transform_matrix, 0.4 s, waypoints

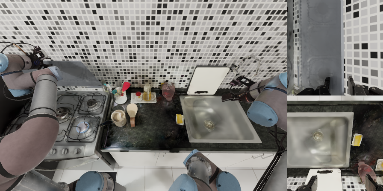R 373 -397 451, 45 0 -89, 0 100 1, 87. L 631 688 506, 82 0 -57, 57 0 82, 37. Camera -49 71 1006, 63 1 -78, 1 -100 0
right matrix: -0.894 0.002 0.449 0.373 0.005 1.000 0.004 -0.397 -0.449 0.006 -0.894 0.451; gripper: 0.087
left matrix: 0.001 0.575 0.818 0.631 1.000 -0.004 0.001 0.688 0.003 0.818 -0.575 0.506; gripper: 0.037

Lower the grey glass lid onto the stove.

left matrix: 0.000 0.571 0.821 0.597 1.000 -0.004 0.003 0.688 0.005 0.821 -0.571 0.495; gripper: 0.036
